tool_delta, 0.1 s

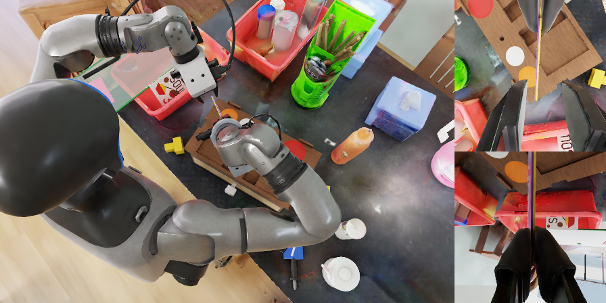R -10 582 279, -9 79 61, -91 18 -37, 3. L -44 540 326, 32 91 -28, -90 20 -38, 27. Camera 809, -1 94 35, 100 1 0

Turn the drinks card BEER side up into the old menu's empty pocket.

R493504499500502496497 L501496495502500500501
